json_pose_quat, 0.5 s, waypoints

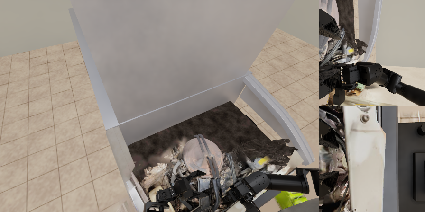R 187 -88 607, -1 -1 -100, 0 100 -1, 47. L 299 72 923, -14 -98 -17, -99 14 0, 59. Camera 243 372 1758, 56 -27 -78, -44 -90 0
{"right": {"position": [0.187, -0.088, 0.607], "rotation": [0.003, -0.001, -1.000, 0.005], "gripper": 0.047}, "left": {"position": [0.299, 0.072, 0.923], "rotation": [0.485, 0.503, -0.577, 0.422], "gripper": 0.059}}

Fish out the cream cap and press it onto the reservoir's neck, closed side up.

{"right": {"position": [0.188, -0.086, 0.586], "rotation": [0.002, -0.001, -1.000, 0.004]}, "left": {"gripper": 0.060}}
